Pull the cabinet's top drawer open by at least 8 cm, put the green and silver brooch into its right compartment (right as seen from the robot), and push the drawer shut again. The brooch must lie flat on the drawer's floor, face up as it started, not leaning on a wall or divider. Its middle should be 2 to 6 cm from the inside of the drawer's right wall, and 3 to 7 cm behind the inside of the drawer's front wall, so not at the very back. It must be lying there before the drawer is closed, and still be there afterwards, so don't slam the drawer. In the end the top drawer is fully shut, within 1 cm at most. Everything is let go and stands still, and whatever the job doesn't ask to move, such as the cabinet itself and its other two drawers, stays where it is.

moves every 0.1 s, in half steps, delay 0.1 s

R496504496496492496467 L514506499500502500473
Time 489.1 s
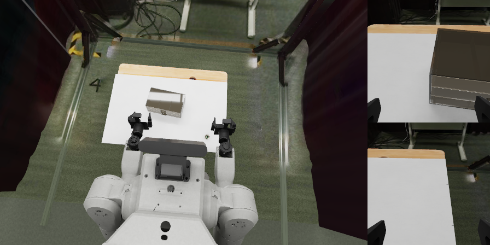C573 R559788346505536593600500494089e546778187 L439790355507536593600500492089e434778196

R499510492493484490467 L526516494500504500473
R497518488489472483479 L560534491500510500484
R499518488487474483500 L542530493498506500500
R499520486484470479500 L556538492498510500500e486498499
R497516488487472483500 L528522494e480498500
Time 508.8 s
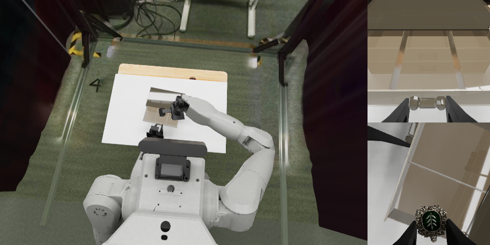C573 R483793347474597496486500599028e592753296 L464802341520535591598500479034e428772185

R486500503500506500500
hold
R501504490
R506494500
R506492504
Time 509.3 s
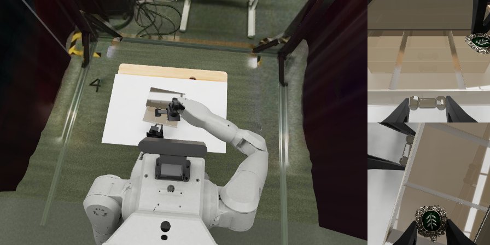C573 R481794347474597498489499599028e586758294 L464802340520535591598500479034e427772185

R506494504
R504498500
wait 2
R504506500
R504512500
R502512500
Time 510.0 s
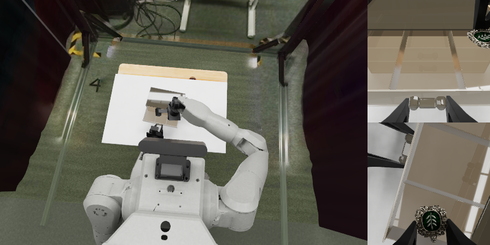C573 R481794348474597497489500599028e586758294 L464802340520535591598500479034e427772185

R502514500
R504516500
R502514500
R502514500
R502516500
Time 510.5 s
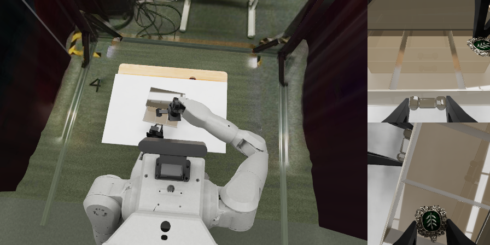C573 R482797348474597497489500599028e586759292 L464802340520535591598500479034e427772185

R502512500e491516485
R502514500e491518483
R500518498
R496514496
R494514496
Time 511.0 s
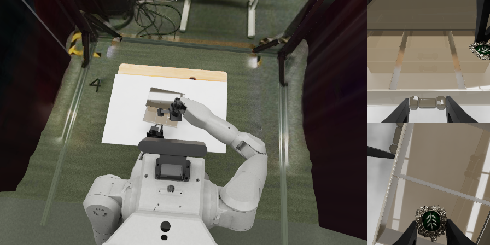C573 R484799348474597497490500600028e586761290 L464802340520535591598500479034e427772185

R494514498
R494512498
R496514496
R496516498e487518485
R496514498e485518483
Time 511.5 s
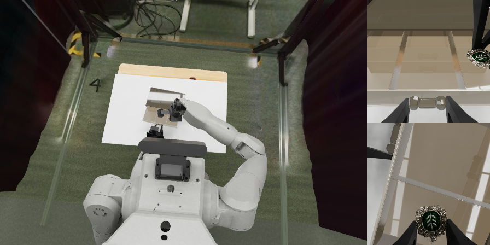C573 R484802349475597498490499599028e585762288 L464802340520535591598500479034e427772185

R493516492
R494516494
R496512500
R496510500
R494508500
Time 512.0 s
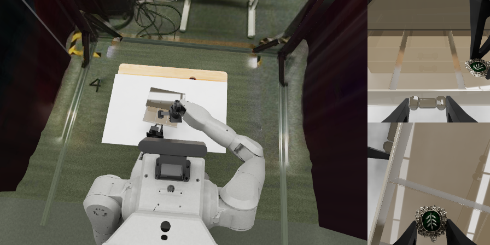C573 R483805348474597497490501599028e583765286 L464802340520535591598500479034e427772185

R494510500
R496512500e485516485
R496514500e485518483
R500500500
R500500500500500500500
